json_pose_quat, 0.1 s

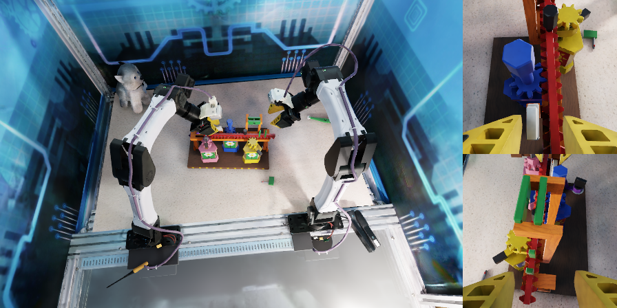R 326 -167 259, 1 75 -66, 100 1 3, 42. L 343 37 206, -10 -69 -71, -99 14 0, 28. Camera -185 9 982, 46 -2 -89, -9 -100 -2
{"right": {"position": [0.326, -0.167, 0.259], "rotation": [0.284, -0.637, -0.653, -0.297], "gripper": 0.042}, "left": {"position": [0.343, 0.037, 0.206], "rotation": [0.285, 0.606, -0.700, 0.249], "gripper": 0.028}}

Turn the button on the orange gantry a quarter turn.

{"left": {"position": [0.350, 0.032, 0.190], "rotation": [0.296, 0.609, -0.695, 0.240]}}
